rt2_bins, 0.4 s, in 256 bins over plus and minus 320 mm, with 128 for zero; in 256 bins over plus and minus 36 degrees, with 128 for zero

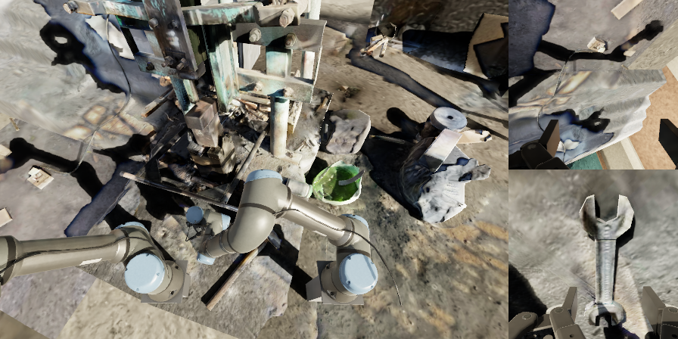R 332 294 290, 28 14 -95, -48 88 -1, 60. L -156 1112 810, 72 41 -56, -21 90 39, 88. Camera -125 -23 1502, 55 1 -84, 1 -100 -1

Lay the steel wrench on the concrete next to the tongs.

0 130 129 124 128 128 128 106 128 128 128 128 128 128 0
